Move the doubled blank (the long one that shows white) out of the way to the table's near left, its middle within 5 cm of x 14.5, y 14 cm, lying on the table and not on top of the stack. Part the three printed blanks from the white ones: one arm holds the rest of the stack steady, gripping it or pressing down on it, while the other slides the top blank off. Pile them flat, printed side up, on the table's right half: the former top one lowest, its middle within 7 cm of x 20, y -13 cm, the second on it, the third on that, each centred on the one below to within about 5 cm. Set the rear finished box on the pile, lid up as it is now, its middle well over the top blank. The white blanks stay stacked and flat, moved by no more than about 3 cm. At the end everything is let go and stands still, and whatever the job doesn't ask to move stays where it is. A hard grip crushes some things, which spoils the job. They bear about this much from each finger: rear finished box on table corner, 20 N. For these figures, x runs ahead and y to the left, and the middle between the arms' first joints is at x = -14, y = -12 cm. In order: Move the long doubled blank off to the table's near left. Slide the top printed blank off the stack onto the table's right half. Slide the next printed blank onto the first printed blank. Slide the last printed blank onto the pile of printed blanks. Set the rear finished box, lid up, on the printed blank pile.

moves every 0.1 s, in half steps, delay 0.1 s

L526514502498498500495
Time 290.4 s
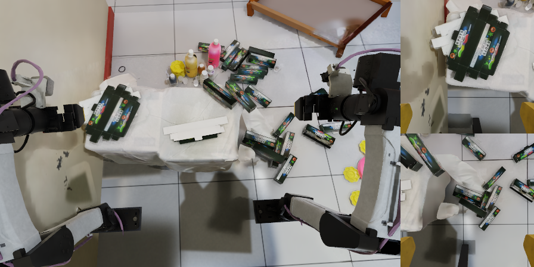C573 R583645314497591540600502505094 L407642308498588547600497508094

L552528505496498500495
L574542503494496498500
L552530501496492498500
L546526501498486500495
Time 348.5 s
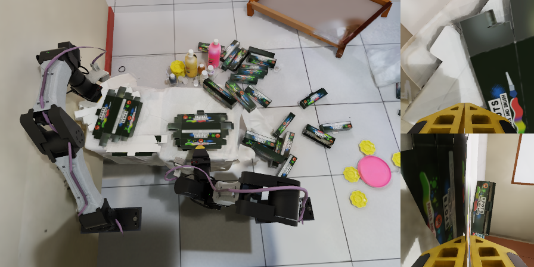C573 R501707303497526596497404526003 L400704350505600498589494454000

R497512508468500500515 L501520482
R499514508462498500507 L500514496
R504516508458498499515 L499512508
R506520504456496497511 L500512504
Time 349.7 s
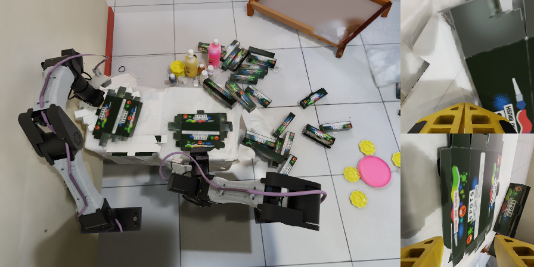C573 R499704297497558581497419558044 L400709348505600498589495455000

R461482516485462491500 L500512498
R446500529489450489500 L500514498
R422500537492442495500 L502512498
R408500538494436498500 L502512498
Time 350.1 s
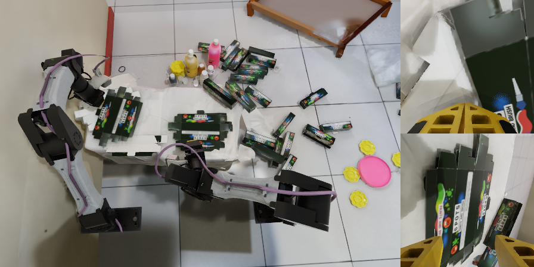C573 R494700301488562577488422561045 L400709348505600499589495455000

R400502536496434498500 L502512498
R394502535496432498500 L500512498
R390496535496430500500 L502512498
R392494535498430502500 L502512498
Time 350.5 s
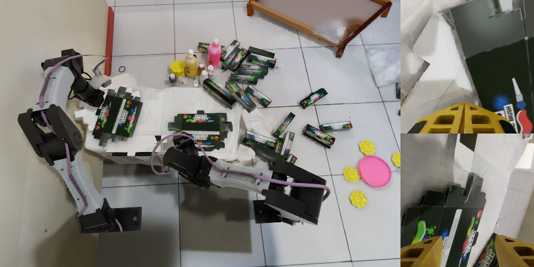C573 R482701308470565570470424558045 L400709348505600499589495455000

R394494535498428502500 L502512498
R398496531498428502500 L500512498
R398498529498428502500 L500510498
R399498524498428502500 L502510498
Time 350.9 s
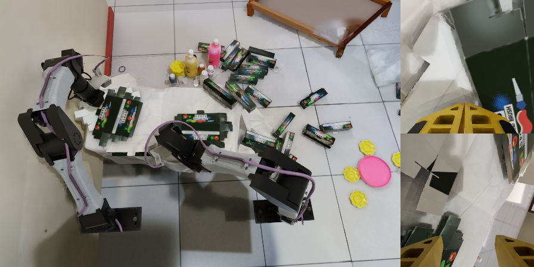C573 R468701316452566559455425548045 L400709348505600499589495454000

R403498524498428502500 L502510498
R409502520496428500500 L500510498
R440508504494444498500 L502510498
R452516495494446494505 L502510498
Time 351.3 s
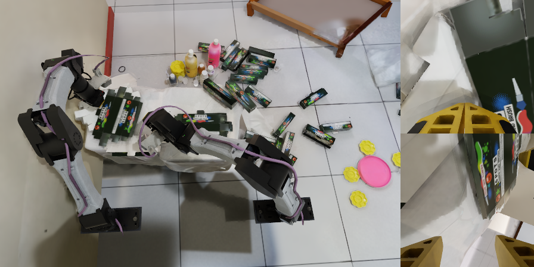C573 R453699325437563545446422533045 L400709348505600499589495454000

R459524491492448493505 L502510498
R461522492492454495500 L500510498
R472528494492468497500 L502510498
R481532489492478497500 L500510498
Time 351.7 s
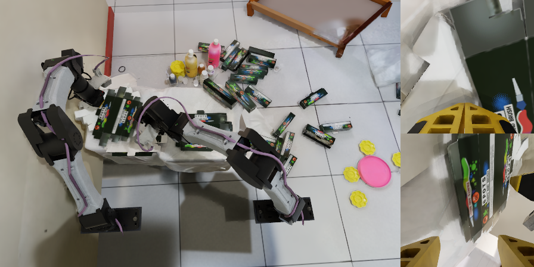C573 R446700327430564533440423522049 L400709348505600499589495454000

R485530485492482497500 L502510498
R485528487492486497500 L502512498
R485526487492486499500 L502510498
R485524489492488499500 L502510498
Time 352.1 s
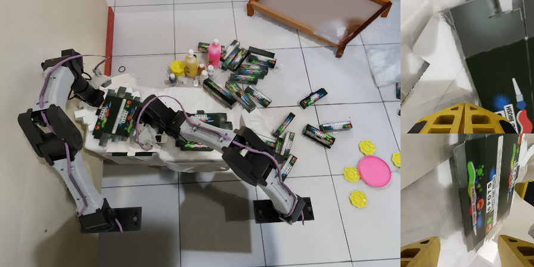C573 R444703328430565530438424521049 L400709348505600499589495454000

R485526489492488499500 L502510498
R487526487492490499500 L500510498
R487526487494490500500 L502510498
R489524487494490500500 L500510498
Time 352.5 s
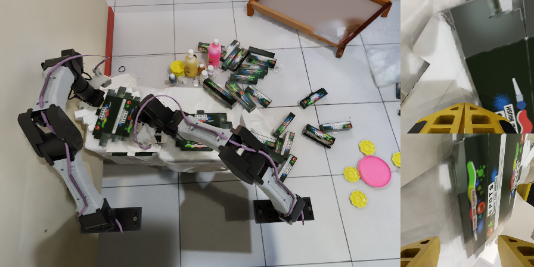C573 R442705329430565529438424521049 L400709348505600499589495454000

R489518487494490500500 L500510498
R489510487494490502500 L500510498
R489504487494490502500 L502510498
R491504487494490502500 L500510498
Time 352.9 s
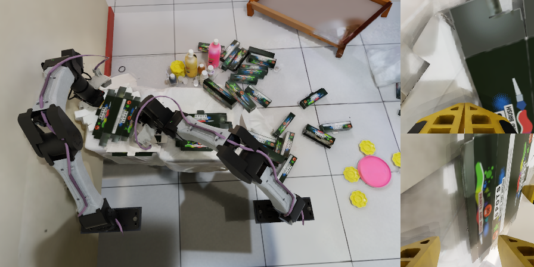C573 R442707329431566529437425521049 L400709348505600499589495454000

R491506487494490502500 L502510498
R495510486494490500500 L502510498
R497512488496492498500 L502510498
R499508492 L502510498
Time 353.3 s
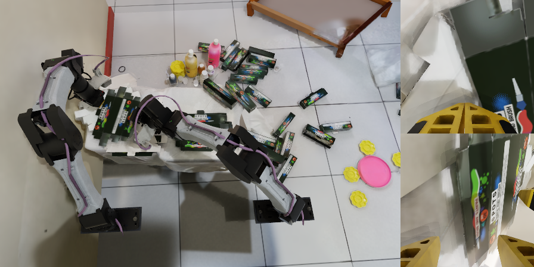C573 R441707328429565526438424520049 L400709348505600499589495454000

R502502496 L500510498
L502510498
L502510498
L502510498
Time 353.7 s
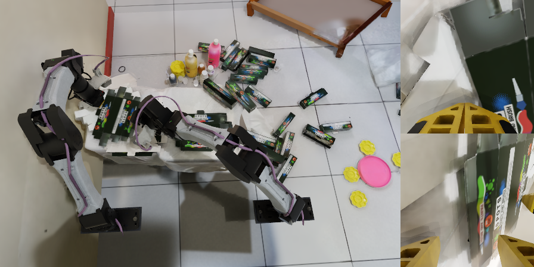C573 R441708327429566523437425520050 L400709348505600499589495454000

L502510498
R500496502 L502510498
R500496502 L502510498
R500496502 L502510498
R500496502 L500510498
R500496502 L500510498
R482498507500506502500 L502510498
R463498510500512502500 L502510498
R447502513500516502500 L500510498
R444518508498520498500 L502510498
R468530500494516494500 L502510498
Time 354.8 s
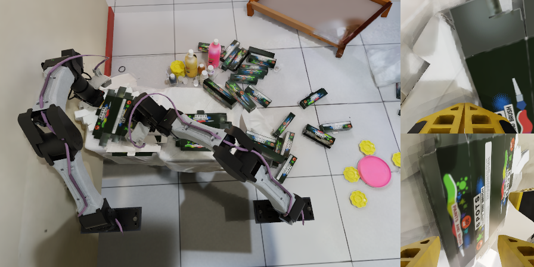C573 R434704330427563528440422520050 L400709348505600499589495454000

R490534499494512492500 L502510498
R508520499494510494500 L500510498
R510510501496508498500 L500510498
R508498499498506500500 L502510498
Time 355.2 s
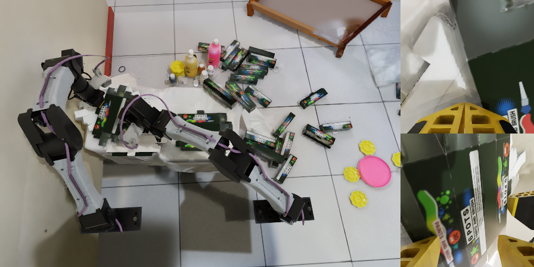C573 R430704330428563529441422522050 L400709348505600499589495454000

R508488499500506504500 L500510498
R508486499503506514488 L502510498
R510482499508506524488 L502510498
R508476499512506533480 L502510498
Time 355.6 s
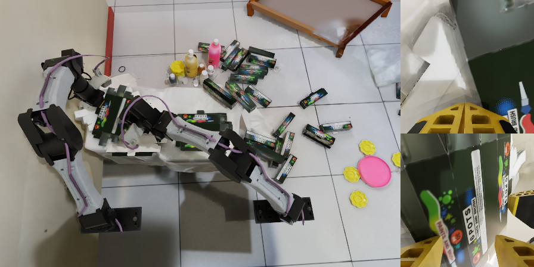C573 R431705329427561530443421522042 L400709348505600499589495454000

R504468502513504539487 L502510498
R502460504515504543481 L502510498
R498454504515502545487 L500510498
R498448502517502547480 L502510498
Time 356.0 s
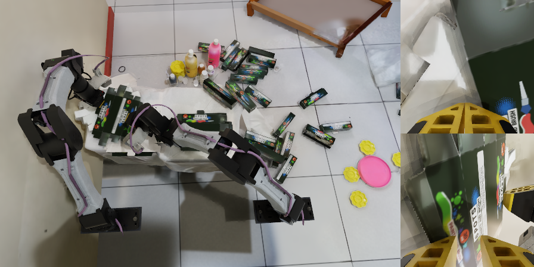C573 R432706328420549534454413518017 L400709348505600499589495454000

R498440502517500549487 L502510498
R498432504513502541500 L500510498
R498424506510502531500 L502510498
R510426503508502524500 L502510498
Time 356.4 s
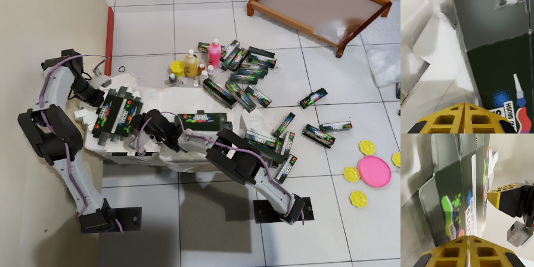C573 R432705328414535537467406513000 L400709348505600499589495454000

R524434496505502518500 L502510498
R530434494503502514500 L502510498
R522430501503502516500 L502510498
R518428505505502516500 L502510498
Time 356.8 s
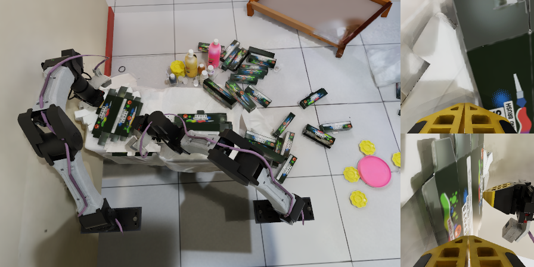C573 R435703326413534537469406512000 L400709348505600499589495454000

R518434505505502516500 L502510498
R520442501503502514500 L502510498
R522444499503502512500 L502510498
R522442499503502512500 L502510498
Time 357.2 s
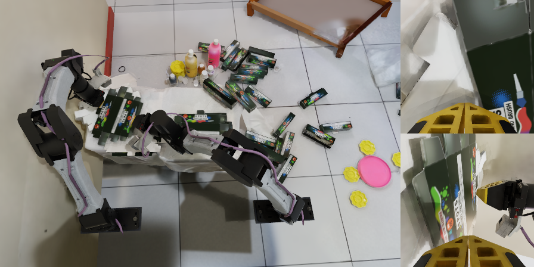C573 R437700326413532537470405512000 L400709348505600499589495454000

R520440501503502514500 L502510498
R514444505505502514500 L502510498
R510448505505502514500 L502510498
R508454505503502512500 L502510498
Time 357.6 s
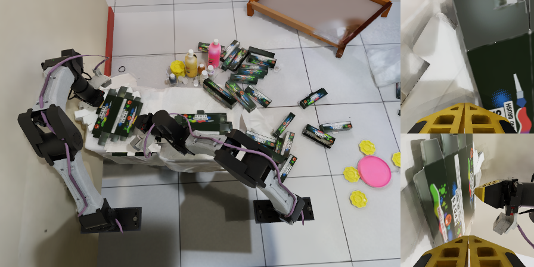C573 R438698325413532537470405512000 L400709348505600499589495454000

R508456505503502512500 L500510498
R508456505503502512500 L502510498
R508454505503502512500 L502510498
R506458506503502512500 L502510498
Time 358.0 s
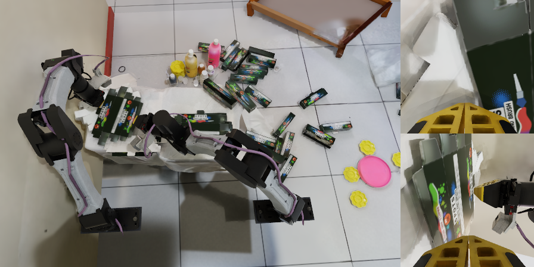C573 R439698325412531537471405511000 L400709348505600499589495454000

R502466504503502510500 L502510498
R500484500 L502510498
L502510498
R502512498 L502510498
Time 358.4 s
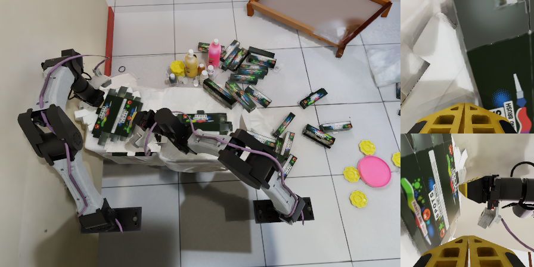C573 R439691326411525538477403510000 L400709348505600499589495454000

R500510498 L502510498
R500508498 L502510498
R500508500 L502510498
R500508500 L502510498
R500506500 L502510498
R500508500 L502510498
R500506500 L502510498
R500506500 L502510498
R500512498495498486514 L502510498
R502518496492496474512 L502510498
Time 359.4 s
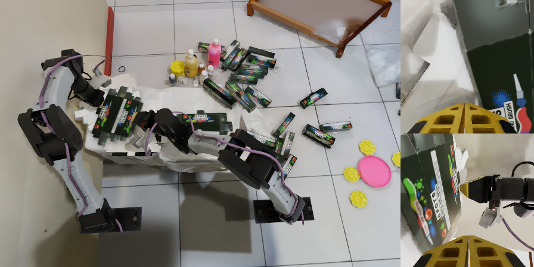C573 R439692326411526538476403511001 L400709348505600499589495454000

R502520494488492463521 L502510498
R500508496489490461512 L502510498
R502502494487490459519 L502510498
R507508490487488457513 L502510498
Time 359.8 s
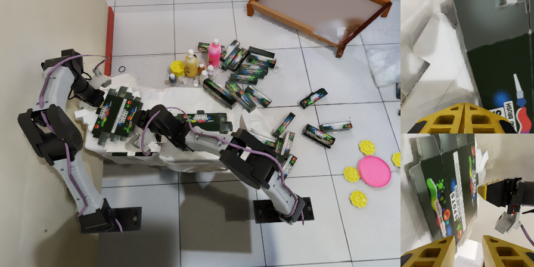C573 R439696326416541534462409516026 L400709348505600499589495454000

R511516487485488455519 L502510498
R515526485485488453513 L502510498
R513548485485490461508 L502510498
R511578485488492469500 L502510498
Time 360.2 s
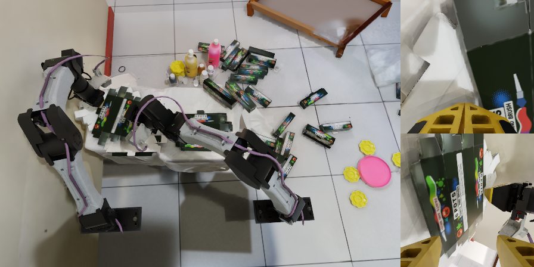C573 R438692326422555530448417518048 L400709348505600499589495454000

R509610487488494473500 L502510498
R503622490491494477500 L502510498
R488592497493494484500 L502510498
R472554504497496490500 L502510498
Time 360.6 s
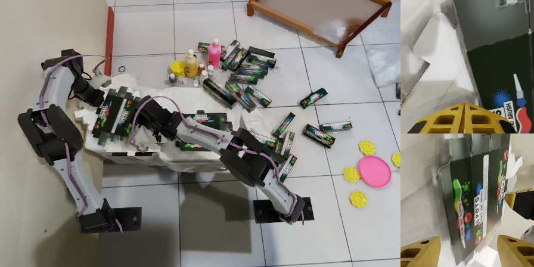C573 R440702325427564526440423521049 L400709348505600499589495454000

R462522508 L502510498
R462512506 L502510498
R470522500498496494500 L502510498
R483538491495496490500 L502510498
